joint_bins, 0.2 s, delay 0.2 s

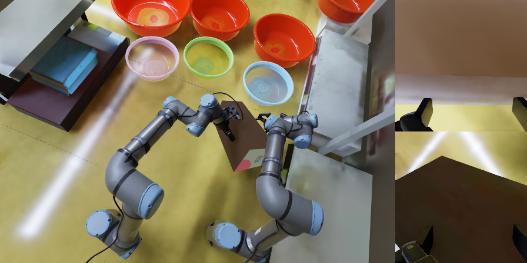R joints -108 -111 -85 -87 137 28, 574 -425 260, 8 74 -67, -76 -39 -52, 88. L joints -119 -118 -73 -68 59 26, 503 -282 274, -11 -54 -83, -84 -40 37, 88. Camera 9 -20 1369, 41 -7 -91, 9 -99 12

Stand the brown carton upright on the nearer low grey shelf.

125 131 127 123 128 124 255 126 130 126 130 128 124 255
